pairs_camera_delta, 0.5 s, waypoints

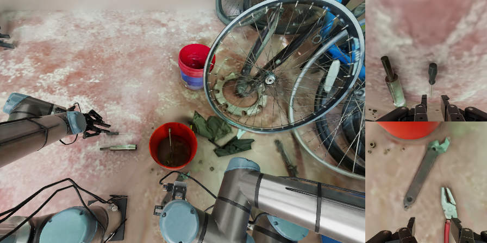R -25 333 568, -6 46 89, 99 16 -2, 56. L -354 34 724, 65 30 70, -6 -89 44, 24. Camera 743, 3 -45 -89

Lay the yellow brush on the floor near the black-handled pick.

R: position x=+38 y=+45 z=+9 rotation rx=+1.7 ry=-4.0 rz=-10.2 grip=-1 | L: position x=+0 y=+0 z=+0
